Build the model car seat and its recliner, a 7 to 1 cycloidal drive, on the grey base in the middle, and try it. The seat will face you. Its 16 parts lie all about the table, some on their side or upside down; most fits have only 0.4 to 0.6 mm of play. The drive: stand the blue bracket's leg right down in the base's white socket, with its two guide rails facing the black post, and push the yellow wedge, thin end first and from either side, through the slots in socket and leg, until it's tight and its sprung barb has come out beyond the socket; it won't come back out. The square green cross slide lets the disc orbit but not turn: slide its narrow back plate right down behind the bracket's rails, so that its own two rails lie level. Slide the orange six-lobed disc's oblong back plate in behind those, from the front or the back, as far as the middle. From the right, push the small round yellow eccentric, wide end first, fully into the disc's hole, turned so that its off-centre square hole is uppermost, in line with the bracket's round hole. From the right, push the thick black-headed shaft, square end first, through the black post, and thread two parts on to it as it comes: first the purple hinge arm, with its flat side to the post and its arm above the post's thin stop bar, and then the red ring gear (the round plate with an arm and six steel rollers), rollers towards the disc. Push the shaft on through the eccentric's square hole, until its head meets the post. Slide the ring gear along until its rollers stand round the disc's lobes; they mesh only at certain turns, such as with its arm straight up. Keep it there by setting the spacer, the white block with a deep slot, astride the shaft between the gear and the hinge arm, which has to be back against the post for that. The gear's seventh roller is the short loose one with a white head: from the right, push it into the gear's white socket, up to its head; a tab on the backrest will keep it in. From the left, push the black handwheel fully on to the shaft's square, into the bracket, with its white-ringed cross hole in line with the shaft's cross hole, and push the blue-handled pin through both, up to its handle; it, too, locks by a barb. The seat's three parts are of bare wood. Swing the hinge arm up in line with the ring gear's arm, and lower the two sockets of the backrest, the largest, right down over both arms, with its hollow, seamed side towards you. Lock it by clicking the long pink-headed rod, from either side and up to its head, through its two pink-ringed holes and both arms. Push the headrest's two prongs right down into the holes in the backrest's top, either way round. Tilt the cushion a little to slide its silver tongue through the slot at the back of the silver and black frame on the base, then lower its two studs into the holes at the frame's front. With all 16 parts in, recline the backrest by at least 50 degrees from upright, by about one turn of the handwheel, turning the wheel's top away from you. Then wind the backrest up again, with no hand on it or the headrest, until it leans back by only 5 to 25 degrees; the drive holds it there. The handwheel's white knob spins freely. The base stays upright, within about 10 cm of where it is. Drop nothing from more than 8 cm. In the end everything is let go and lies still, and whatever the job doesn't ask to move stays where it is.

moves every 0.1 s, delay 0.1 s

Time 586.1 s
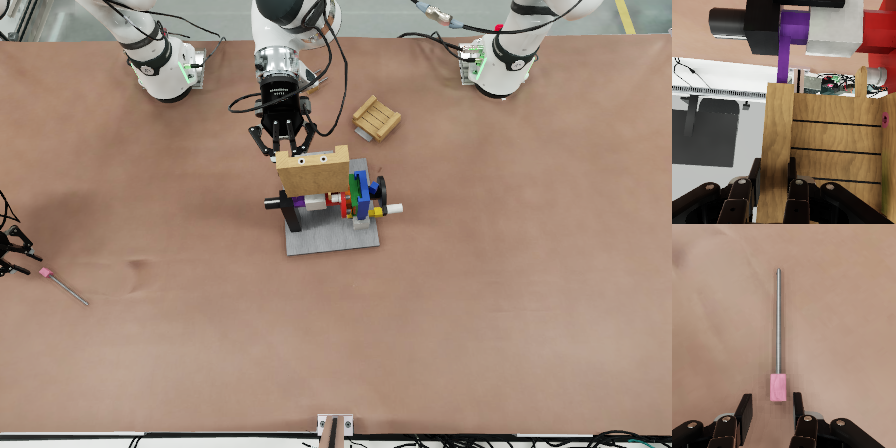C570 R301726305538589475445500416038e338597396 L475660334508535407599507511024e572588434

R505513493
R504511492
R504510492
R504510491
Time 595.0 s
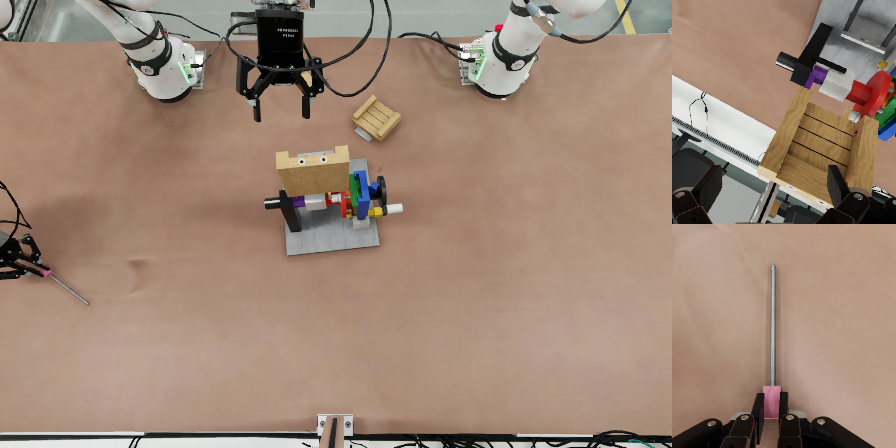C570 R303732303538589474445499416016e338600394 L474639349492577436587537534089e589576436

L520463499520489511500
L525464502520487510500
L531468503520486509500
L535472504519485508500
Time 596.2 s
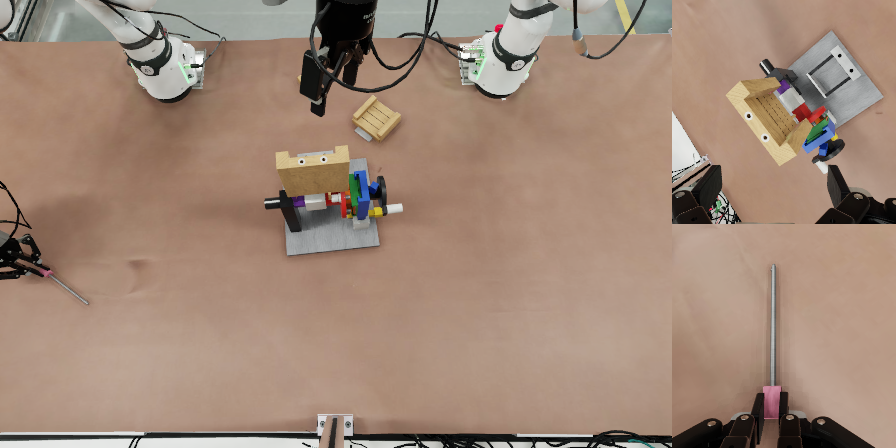C570 R303732303538589474445499416016e338600394 L498619345486597481551523583089e599573432

L545501504508480500500
L550504505508478500500
L546506507507480500500
L550512508506479501500
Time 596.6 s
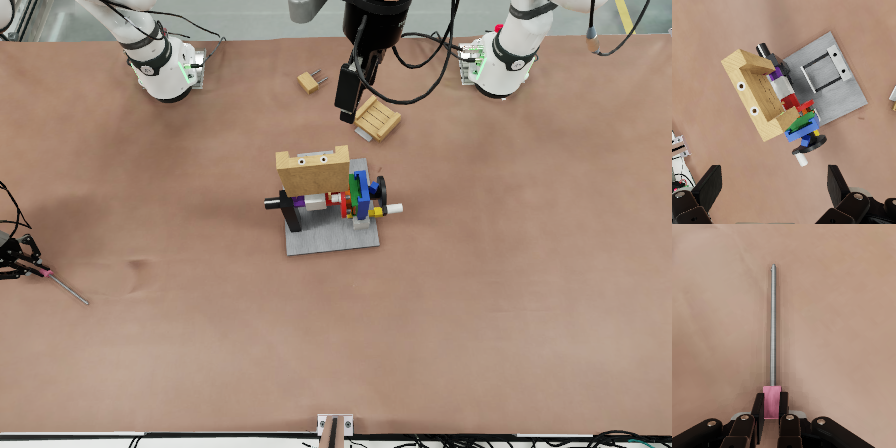C570 R303732303538589474445499416016e338600394 L508619343487598487535517592089e602571432

L552517509506477501500
L547517510505479501500
L545523509503478504500
L543529508502476506500
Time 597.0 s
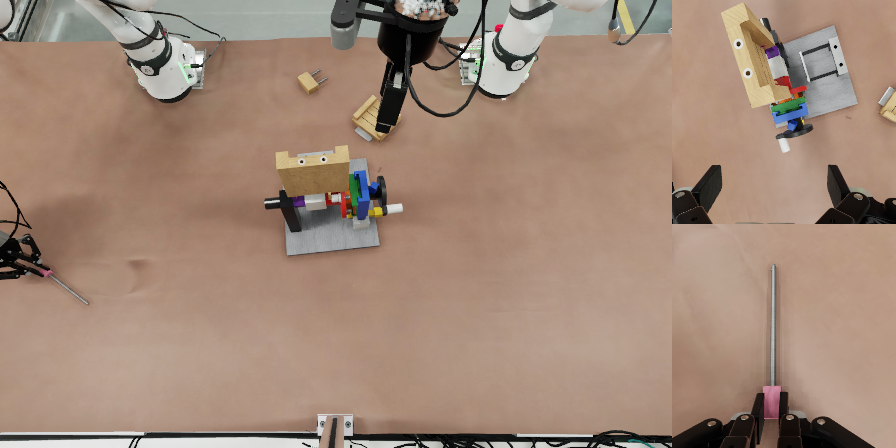C570 R303732303538589474445499416016e338600394 L519622342488599490518512598089e607569435

L537528509502479505500
R502486500 L536533511502479506500
R505471501 L534536511502478508500
R505467501 L529531511501480508500
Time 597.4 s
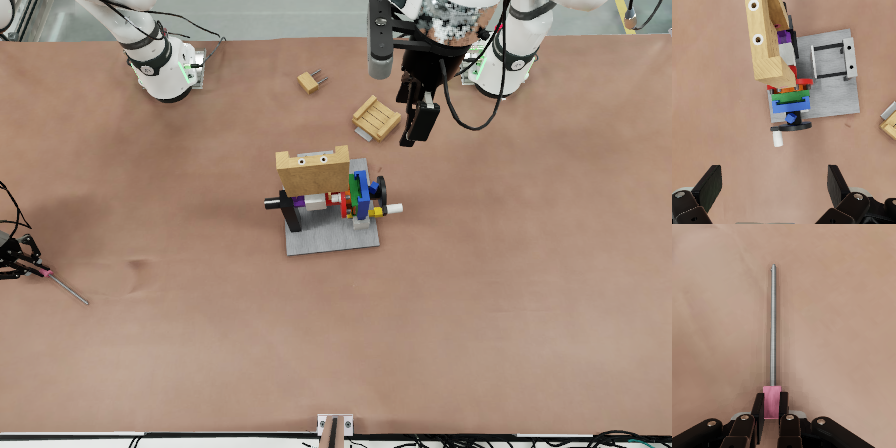C570 R303732302538589474445499416016e338600394 L526630341483598490499510599089e613567440

R519461505500497499490 L527531512501482508500
R532461511502495498490 L524529512501482509500
R542462518503493498490 L522529512501482511500
R535471520504494498490 L520522512501486508500
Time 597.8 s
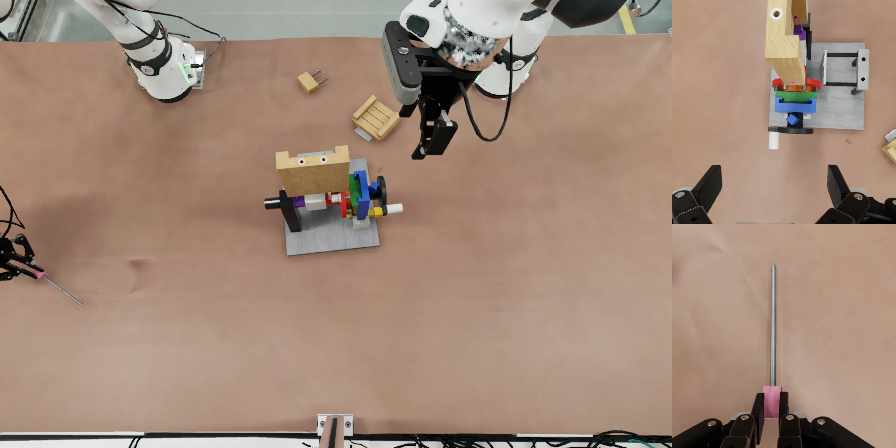C570 R307724300538588473447496415016e341596396 L529639340476596488483508598089e617565444

R536473523504494499490 L520522513502486508500
R538474525505494499490 L518522513502486510500
R542473527505493499490 L517525512502485512500
R535477524504494500490 L517521512502488509500
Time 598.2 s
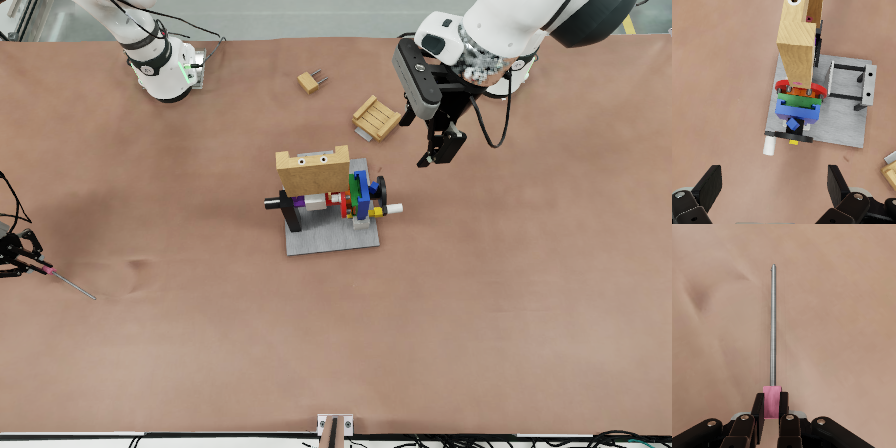C570 R317718302541588475452497412016e345590399 L531645340468594486472504596089e619565447

R537475523504494500490 L517522513502488509500
R539474524504493500490 L515521513503488511500
R543473524504493500490 L515523512503488513500
R534476522504494500490 L515518512502491509500
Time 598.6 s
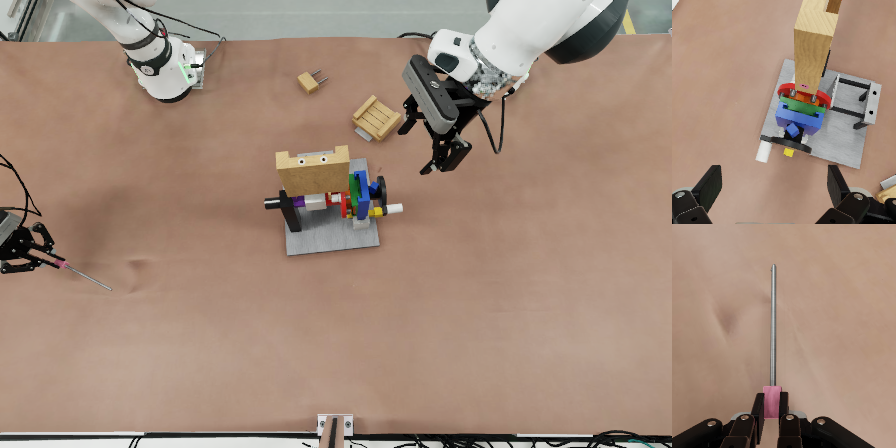C570 R328714304543588478457498410016e349586403 L532652340459590485461498592089e620565448

R535476522504494500490 L515518513502492510500
R536475523504494501490 L512517513503492512500
R541473524504493501490 L511520514503492514500
R533477522504494501490 L512517514502494510500
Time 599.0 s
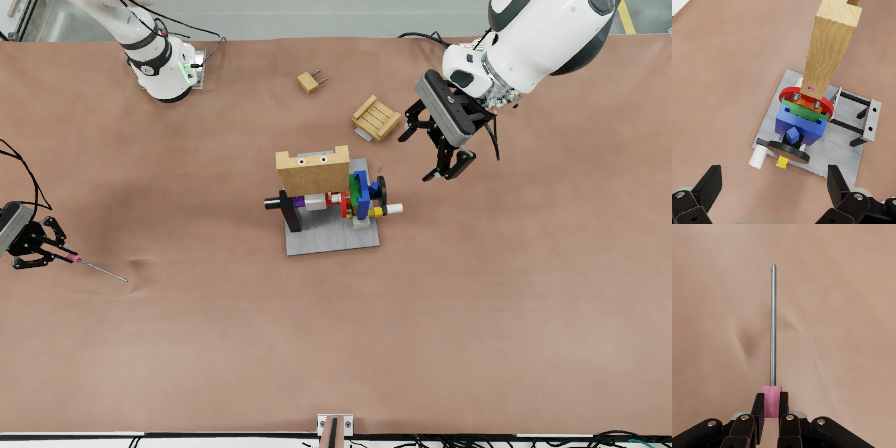C570 R339709307545587481463499407016e352582407 L533657339449585483454490588089e621564448

R534475522504494501490 L511518514503494510500
R535475523504493501490 L509517513504493511500
R539473524504493501490 L508519512504493513500
R531477522504494501490 L509517511503494510500
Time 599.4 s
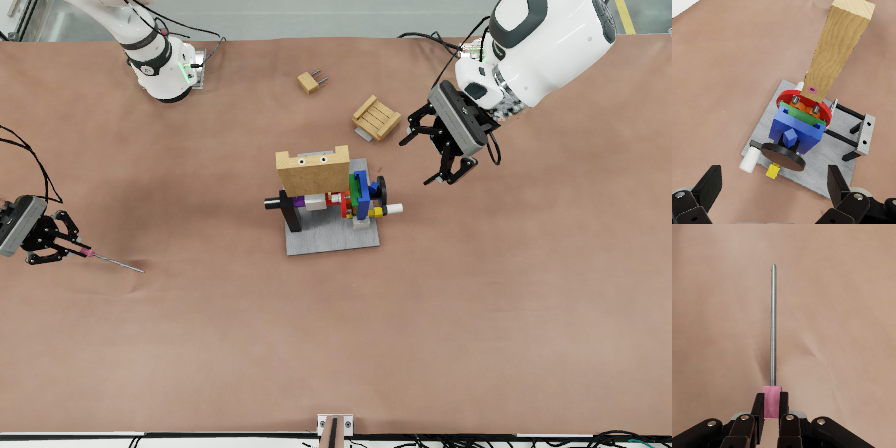C570 R349705309546587484468499405016e355578411 L534661340440578483451481585089e622564447

R532476522503494501490 L509519510504495510500
R534475523503493501490 L508521509505494511500
R538473525504492501490 L507524508505494513500
R530477522504494502490 L506522509505496509500
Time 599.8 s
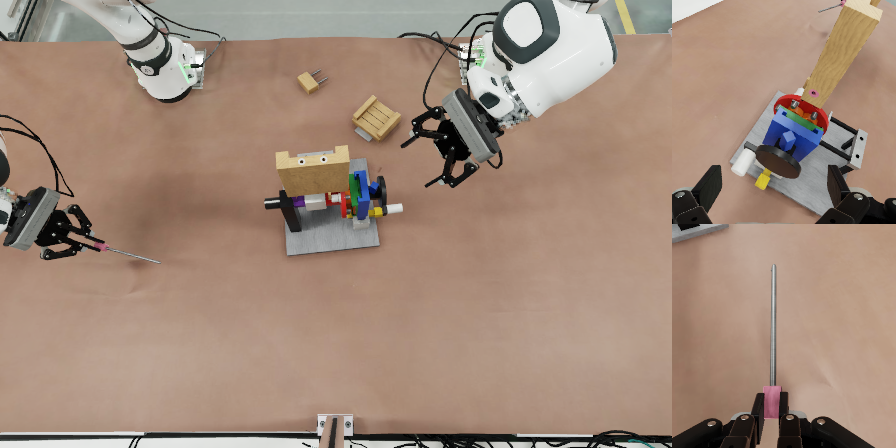C570 R360700311548587487474500403016e358575415 L535665340431570481449472581089e622565446

R531476522504494502490 L505522510506497510500
R532475523503494502490 L504520509507497512500
R537474524503493502490 L504521509507497514500
R527477522503494503490 L506519509506498510500
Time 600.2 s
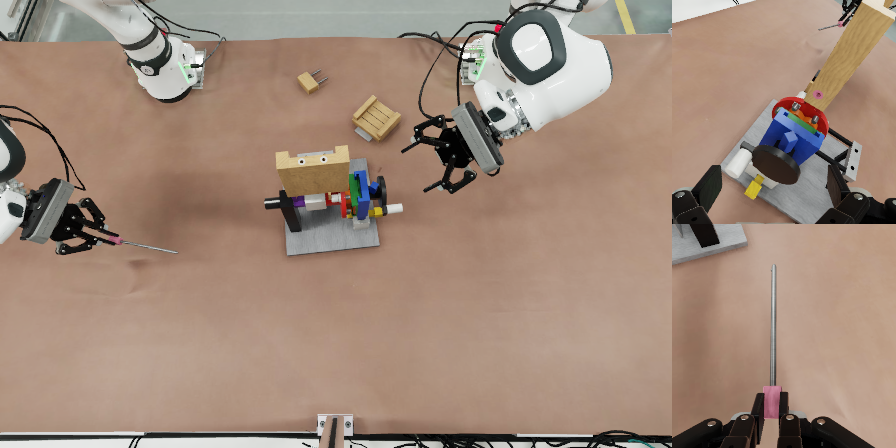C570 R371696313549586490479500402016e360573419 L535669340424562481450462578089e620565443

R529476523504494503490 L506520510506498511500
R530476523504493503490 L505519510507498513500
R535474524503492502490 L506521510508498515500
R526478521503494503490 L508518509507498511500
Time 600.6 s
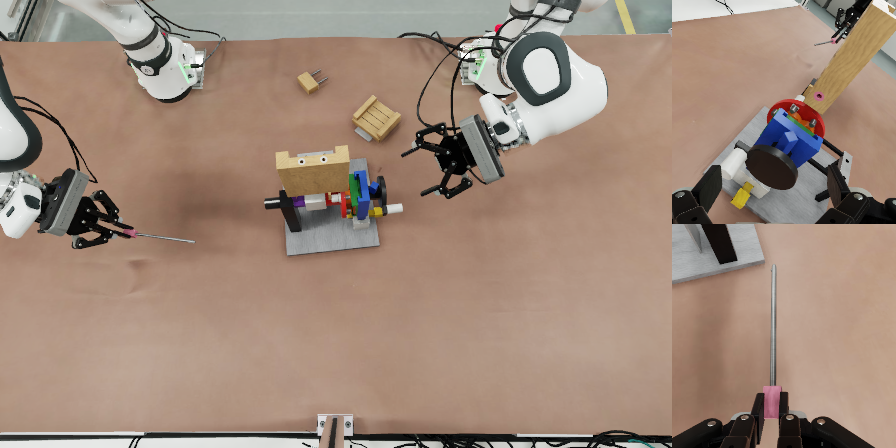C570 R382691316550586494485501401016e362571422 L534673340416552482454452575089e618566439

R526478521503494503490 L508519508507498511500
R528477522503494503490 L507518509507498513500
R533475523503493503490 L506519510508498515500
R524479521503494504490 L507517510507499511500
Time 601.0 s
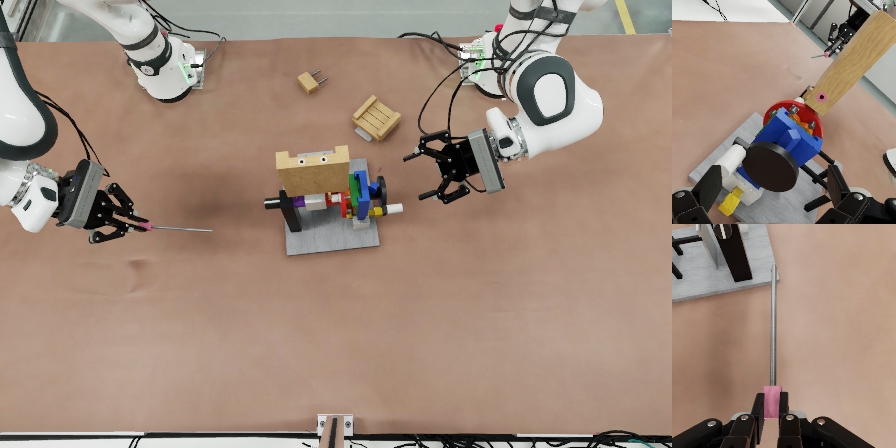C570 R393687319552586497491502400016e364570425 L535677340411542483460443571089e616568434

R525478520503494504490 L507518509507499511500
R526477520503494504490 L505517509508499513500
R531475521502493504490 L504517509508499516500
R523478517502494504490 L505516508507499512500
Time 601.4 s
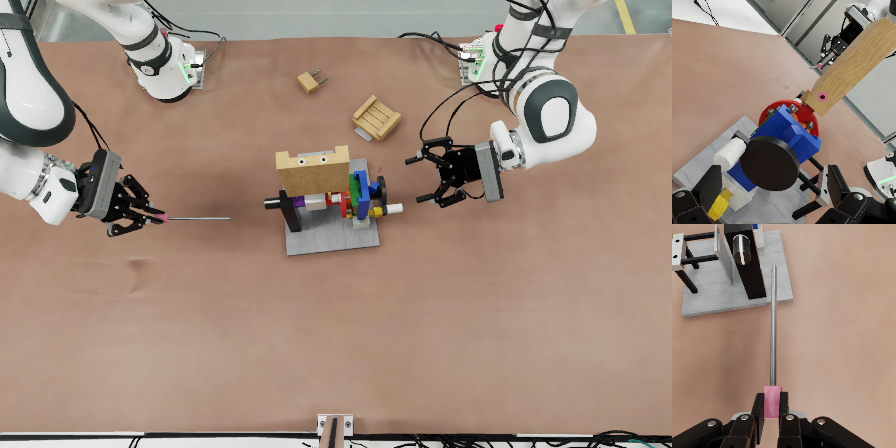C570 R404682322552585501497502400016e366569428 L535680340406531485467434568089e614571427

R525477516502494504490 L505518507507500512500
R526476516502494504490 L504516506508500513500
R530475516502493504490 L503515506509500515500
R522478513502494504490 L503515505507500511500
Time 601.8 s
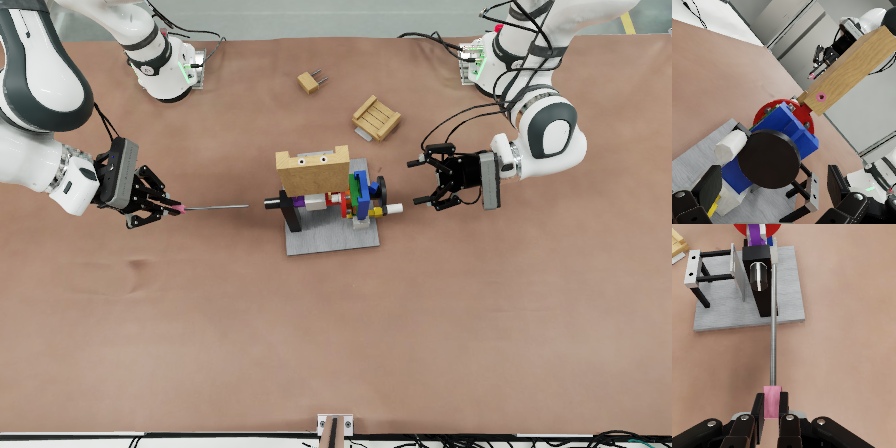C570 R414678325553585504503502400016e367568430 L536684341403518486477426563089e611575419

R521480511502495505490 L502516505507501511500
R518483510502496505490 L500515505507501511500
R516484509502497505490 L499513506507501511500
R514485508502497505490 L500513506506501509500
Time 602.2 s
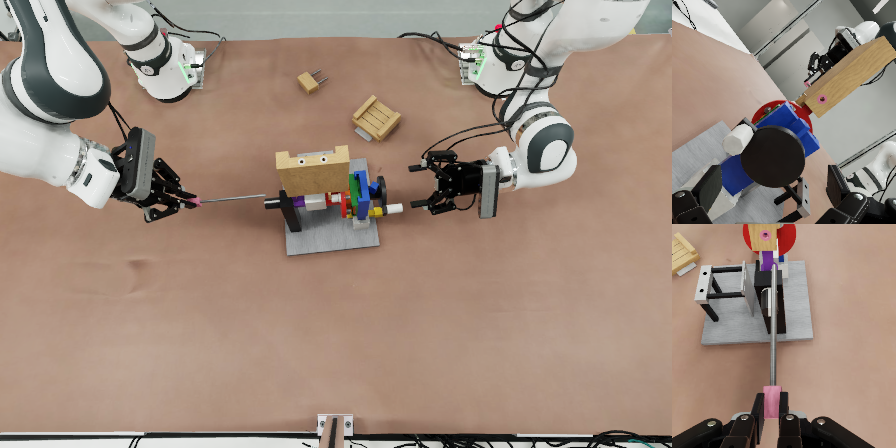C570 R423675327553585506508503400016e368568431 L536687340401508488486421560089e609580411

R510486507502497505490 L500512507505501508500
R507488506502498505490 L496508507504501505500
R504490505501499505490 L494505507504500503500
R503492505501499505490 L492502507503500502500
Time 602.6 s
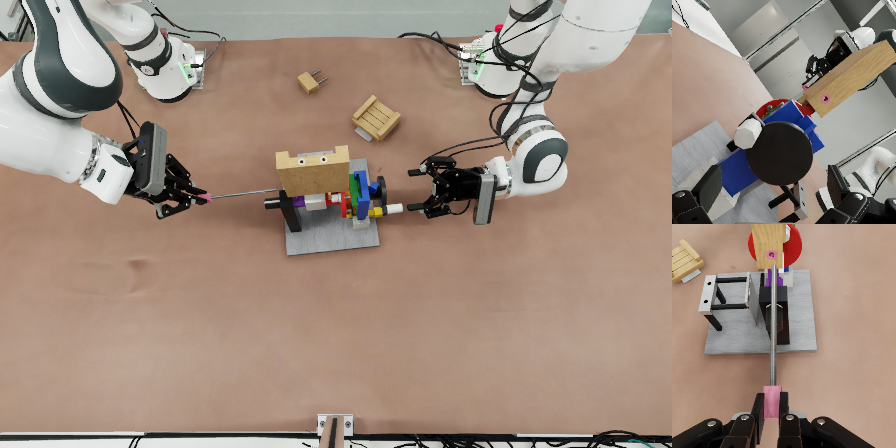C570 R429673329553585508510503401016e369568431 L535691340401502488492419557089e607585405

R503493504501499505490 L492500508503500501500
R503493503501500505490 L492501508
R504493502501500505490 L492503508
R501493501501500505490 L494504508503500500500
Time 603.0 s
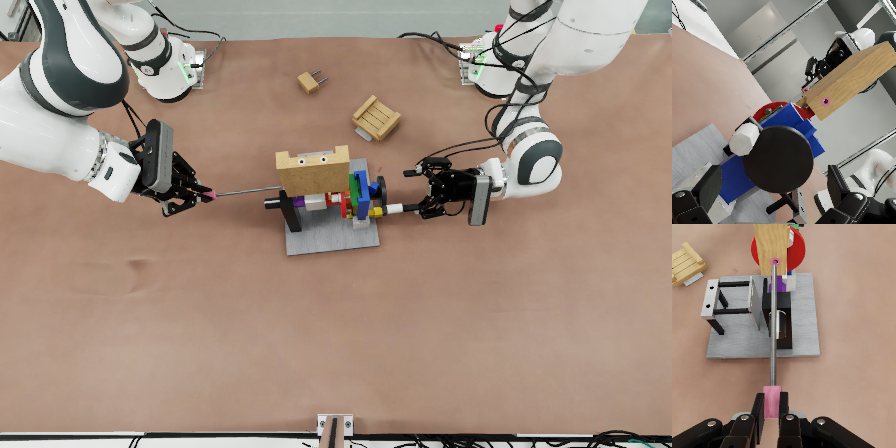C570 R432672330552585509510504401016e370568431 L533690340401500488493419558089e607586405

R499494500500500505490 L497506508503500499500
R496494499500500505490 L499506508503500499500
R495494498500500505490 L500506509503500499500
R495494498500500505490 L500506509503500499500
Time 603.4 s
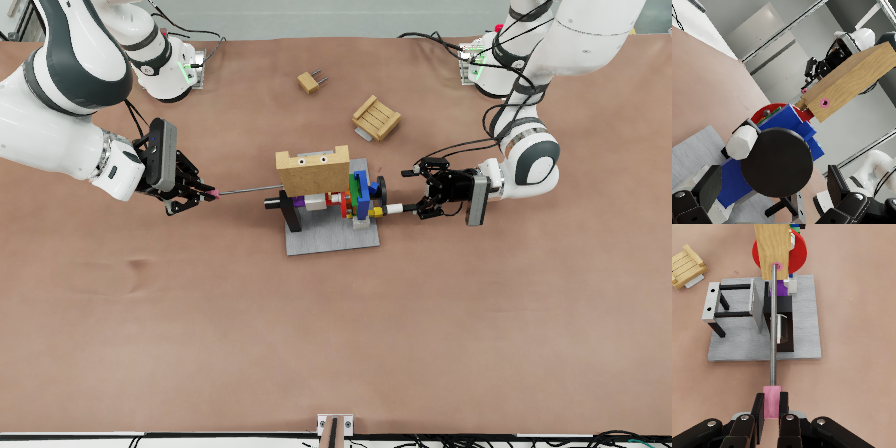C570 R433672330552585509510504401016e370568431 L532690339401499488494418558089e606586404

R495494498500500505490 L500506509503500499500
R496495499500500504490 L500505509503500499500
R496496501 L500503508
R496498502 L500501506
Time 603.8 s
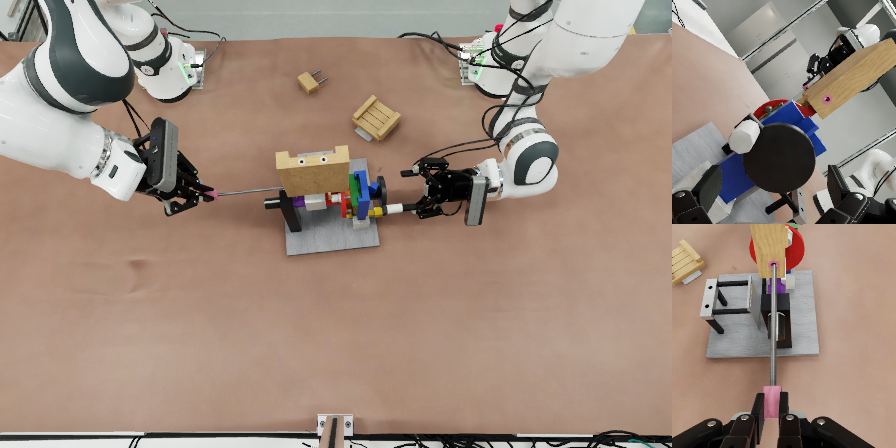C570 R433671329550586508510504401016e370568431 L532691340401500489494418557089e606587404

R496499502 L501499503
R497499503 L501498501
R498498503 L501497500
R500498502 L501496500
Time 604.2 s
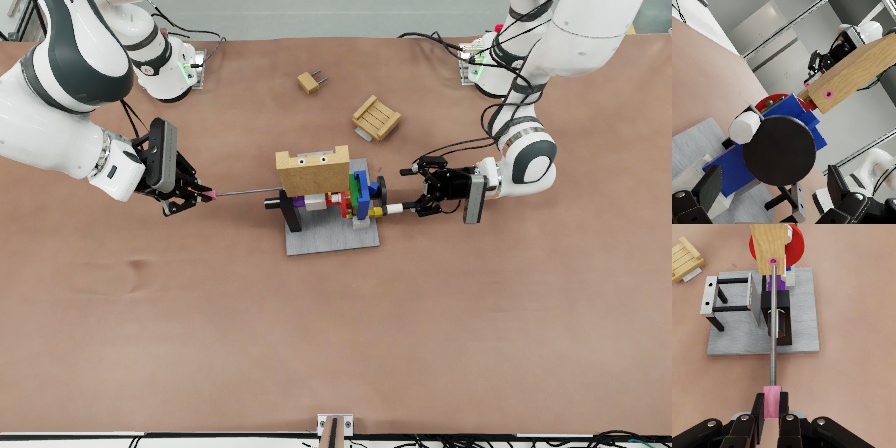C570 R432671329549587509510504401016e370568431 L531692342401500489493417556089e606587404

R500499502 L501496500
L501496500
L501496500
L501497500
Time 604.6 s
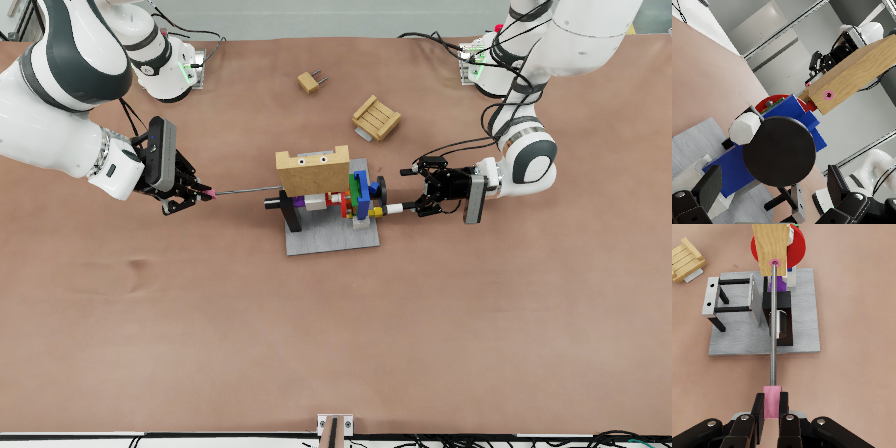C570 R432671330549587509510504401016e370568432 L531692342401500489493417555089e606586404

L501498501
hold
hold
hold
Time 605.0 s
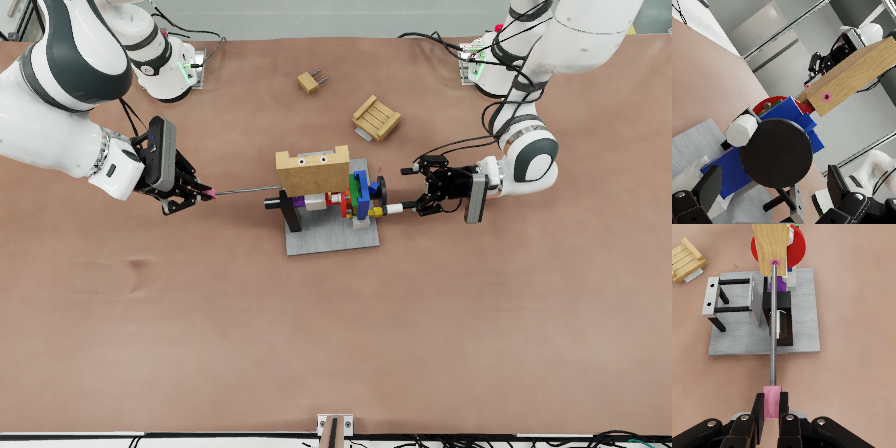C570 R432671330549587509510504401016e370568432 L532691342401500488493417555089e606586405

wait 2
R501501501
R501501502501501500490
R502501502
R502500501
R503500501
R503500501
R503500501
R503500500
R503500500
R502500500
hold
